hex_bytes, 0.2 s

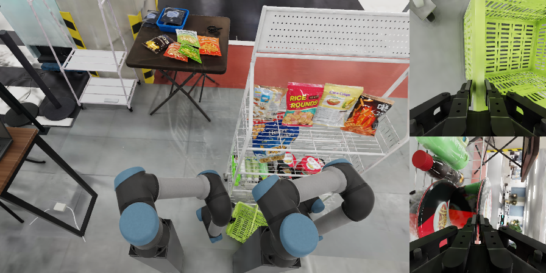R 594 1334 652, -21 29 94, -6 -96 28, 3. L 209 1661 409, 34 93 -17, 83 -38 -41, 17. Camera 1849, 2 83 56, 100 -2 0

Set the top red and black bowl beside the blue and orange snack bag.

80183F7EF790804802FF4800800800800800800FF6
